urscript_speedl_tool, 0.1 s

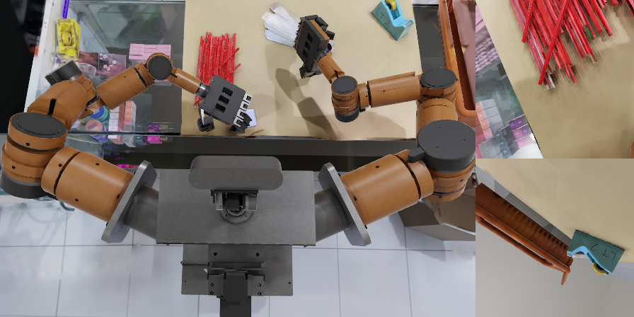R 326 1194 687, 84 50 23, 17 18 -97, 28, tips -97 -78 145, -96 -114 149, -63 -118 143, -38 -90 41, -19 -109 34. L -64 1243 401, -34 94 -5, 90 34 29, 70, tips -94 70 152, -115 139 150, -92 157 144, -36 90 43, -19 109 34. Camera 1270, 0 98 22, 100 0 0

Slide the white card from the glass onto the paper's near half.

speedl(in_tool([0.000, 0.000, 0.000, 0.00, 0.00, 0.00]), a=5) # right
rq_move(210) # right
set_thumb([0.000, 0.000, 0.000]) # right
set_index([0.000, 0.000, 0.000]) # right
set_middle([0.000, 0.000, 0.000]) # right
set_ring([0.000, 0.000, 0.000]) # right
set_little([0.000, 0.000, 0.000]) # right
speedl(in_tool([-0.015, 0.091, -0.034, 0.01, -0.08, -0.22]), a=5) # left
rq_move(137) # left
set_thumb([0.000, 0.000, 0.000]) # left
set_index([0.000, 0.000, 0.000]) # left
set_middle([0.009, -0.013, -0.005]) # left
set_ring([0.000, 0.000, 0.000]) # left
set_little([0.000, 0.000, 0.000]) # left
